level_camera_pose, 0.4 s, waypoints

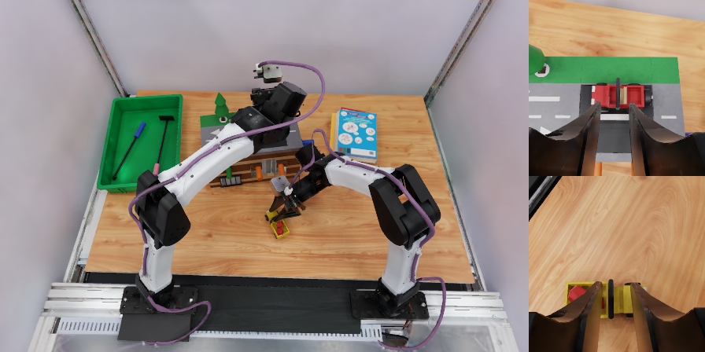R 28 887 395, -81 43 -39, -44 -2 90, 29. L 2 683 604, -13 43 89, 99 0 14, 24. Camera 960, 0 86 51, 100 0 0
R507722349419543461456498590029 L501671401487543589599500514024

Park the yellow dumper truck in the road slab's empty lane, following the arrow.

R508724348419544461457500590028
